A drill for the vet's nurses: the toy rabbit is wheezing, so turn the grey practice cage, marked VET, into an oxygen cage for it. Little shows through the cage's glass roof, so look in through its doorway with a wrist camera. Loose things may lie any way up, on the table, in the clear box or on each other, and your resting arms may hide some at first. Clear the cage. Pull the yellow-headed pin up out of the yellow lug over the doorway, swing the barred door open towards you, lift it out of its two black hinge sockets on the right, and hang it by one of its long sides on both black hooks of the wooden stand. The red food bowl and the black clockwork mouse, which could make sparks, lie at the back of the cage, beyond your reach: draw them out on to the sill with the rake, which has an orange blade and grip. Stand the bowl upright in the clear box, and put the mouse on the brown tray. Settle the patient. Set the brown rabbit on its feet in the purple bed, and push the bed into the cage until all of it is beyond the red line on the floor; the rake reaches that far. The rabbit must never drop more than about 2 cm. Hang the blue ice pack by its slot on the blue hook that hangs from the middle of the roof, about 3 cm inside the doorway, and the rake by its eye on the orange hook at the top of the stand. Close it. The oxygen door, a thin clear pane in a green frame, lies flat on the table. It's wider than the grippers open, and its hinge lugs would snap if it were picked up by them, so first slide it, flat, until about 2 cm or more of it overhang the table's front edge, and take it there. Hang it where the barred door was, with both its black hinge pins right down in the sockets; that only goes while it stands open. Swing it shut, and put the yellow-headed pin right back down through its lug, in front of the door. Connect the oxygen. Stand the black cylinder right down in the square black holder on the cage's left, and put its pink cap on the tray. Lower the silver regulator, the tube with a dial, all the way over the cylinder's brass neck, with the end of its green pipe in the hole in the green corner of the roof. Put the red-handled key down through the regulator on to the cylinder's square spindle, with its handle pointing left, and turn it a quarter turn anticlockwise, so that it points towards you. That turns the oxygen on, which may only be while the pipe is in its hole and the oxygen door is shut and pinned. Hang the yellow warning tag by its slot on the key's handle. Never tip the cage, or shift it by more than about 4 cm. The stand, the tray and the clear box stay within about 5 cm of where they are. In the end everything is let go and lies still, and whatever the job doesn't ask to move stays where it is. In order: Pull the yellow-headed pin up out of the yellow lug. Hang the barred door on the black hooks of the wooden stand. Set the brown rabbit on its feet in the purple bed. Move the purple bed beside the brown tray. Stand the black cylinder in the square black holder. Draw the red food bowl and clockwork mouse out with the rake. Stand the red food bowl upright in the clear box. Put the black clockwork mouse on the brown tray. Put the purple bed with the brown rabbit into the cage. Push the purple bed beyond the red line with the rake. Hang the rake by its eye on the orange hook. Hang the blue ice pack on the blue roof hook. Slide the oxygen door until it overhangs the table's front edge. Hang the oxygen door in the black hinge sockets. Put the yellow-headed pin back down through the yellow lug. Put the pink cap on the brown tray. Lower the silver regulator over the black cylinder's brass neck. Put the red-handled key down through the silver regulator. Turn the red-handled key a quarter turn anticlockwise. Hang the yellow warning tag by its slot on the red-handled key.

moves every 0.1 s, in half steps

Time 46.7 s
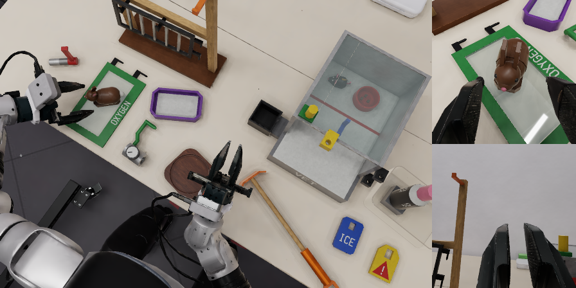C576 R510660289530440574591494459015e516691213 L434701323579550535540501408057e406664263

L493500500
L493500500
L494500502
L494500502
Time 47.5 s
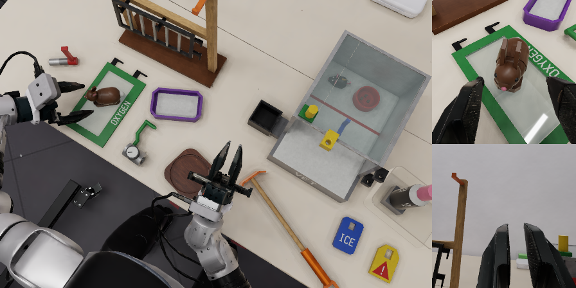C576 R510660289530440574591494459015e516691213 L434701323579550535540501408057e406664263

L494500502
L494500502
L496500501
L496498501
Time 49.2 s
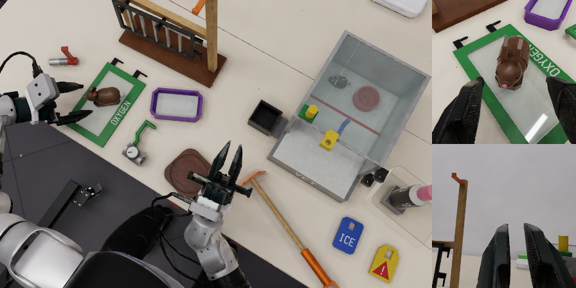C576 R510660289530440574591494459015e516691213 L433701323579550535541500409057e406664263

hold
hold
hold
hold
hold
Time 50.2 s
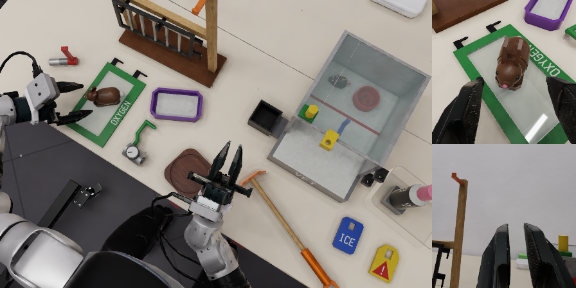C576 R510660289530440574591494459015e516691213 L433701323579550535541500409057e406664263

hold
hold
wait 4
L516508506
L532516513498502501500
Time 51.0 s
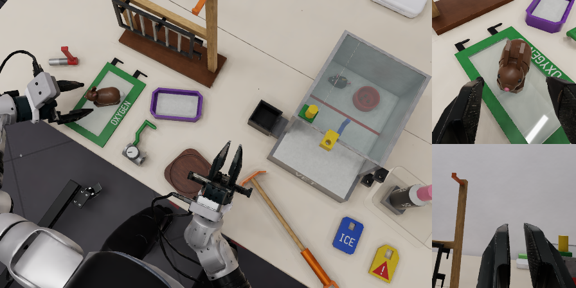C576 R510660289530440574591494459015e516691213 L435700324580549536541501409057e407664264

L544526512
L542536506495504503500
L533534503
L528530503
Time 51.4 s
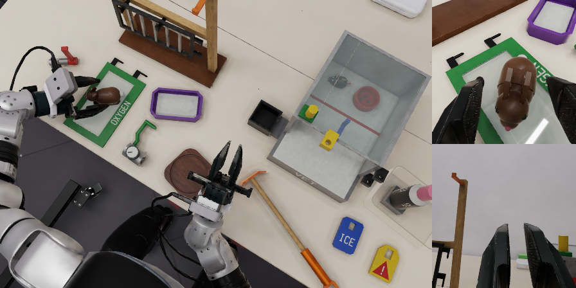C576 R510660289530440574591494459015e516691213 L442703327580548535540500408057e410666266

L513524498
L507518496
L501512494497502502460
L501510494498502501460
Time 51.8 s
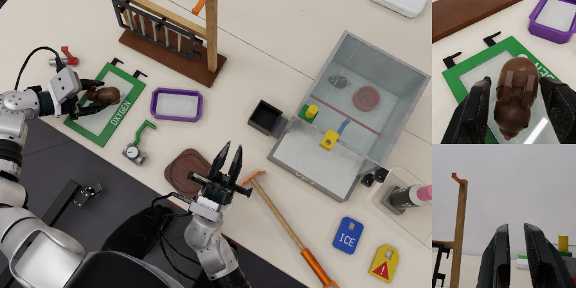C576 R510660289530440574591494459015e516691213 L443704327580549535540500408041e410667267

L502510496498502501460
L504510495498502501462
L504510495498502501462
L503510493499502503462
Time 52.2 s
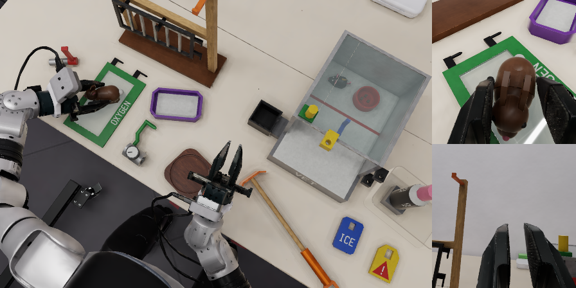C576 R510660289530440574591494459015e516691213 L443704327580549535540500408038e410667267

L503492493
L503474493
L504460495
L508446502
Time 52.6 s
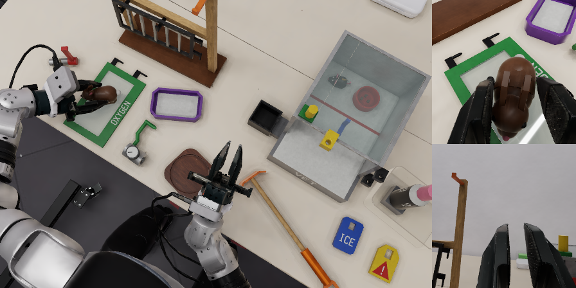C576 R510660289530440574591494459015e516691213 L442701326579551534540500408038e408664266

L508462502
L508480502
L506494501
L503496501
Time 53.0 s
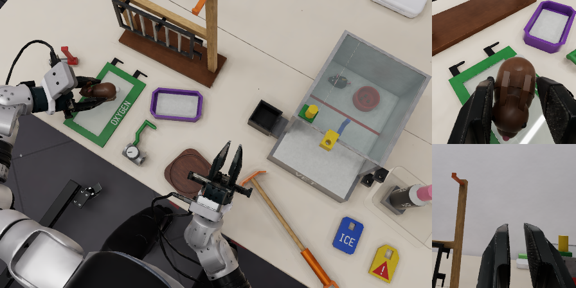C576 R510660289530440574591494459015e516691213 L443698326579550534540499408038e407662266

L503496501
L503496501
L503496501
L503496501
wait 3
L531496496500506500490
L561494494500514500490
L577494490497518499490
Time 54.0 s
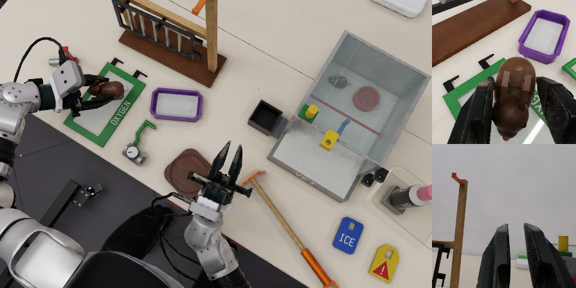C576 R510660289530440574591494459015e516691213 L449696326581549531535500407038e408662267

L581496488498518501490
L579500486497518502490
L578502485498518504490
L578504485498518504490
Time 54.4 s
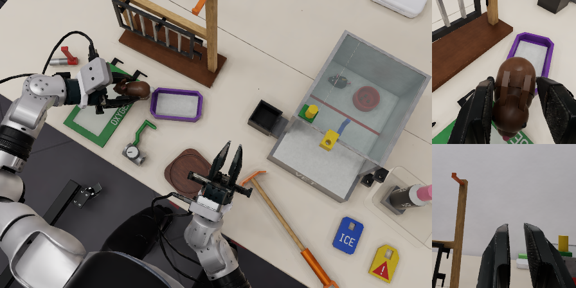C576 R510660289530440574591494459015e516691213 L463693325585548522526499403038e412663271

L580504484498518504490
L577502486498518504490
L571516487498518504490
L560528489498514504490
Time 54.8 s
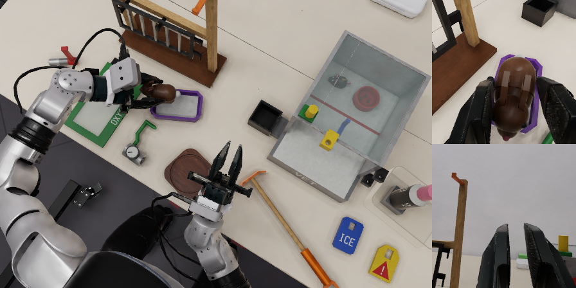C576 R510660289530440574591494459015e516691213 L476693323587548513516499401038e417665275

L542530492498510504490
L518534495501506504490
L507536500
L504534499
